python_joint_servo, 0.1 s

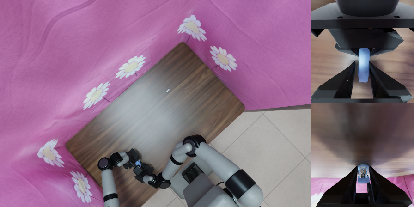R joints -58 -8 -112 -92 -62 29 -70, 293 175 14, 53 5 -85, -8 100 0, 30. L joints -54 33 -73 -62 -19 -68 -74, 327 172 31, -49 -4 -87, -8 100 0, 34. Camera 447 -86 1205, 5 -5 -100, -67 -75 0
right.servo_j([-1.012, -0.144, -1.956, -1.601, -1.081, 0.514, -1.230])
right.gripper.move(0.030)
left.servo_j([-0.943, 0.583, -1.267, -1.078, -0.326, -1.193, -1.297])
left.gripper.move(0.034)

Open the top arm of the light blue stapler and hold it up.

right.servo_j([-1.014, -0.144, -1.958, -1.600, -1.082, 0.515, -1.233])
right.gripper.move(0.022)
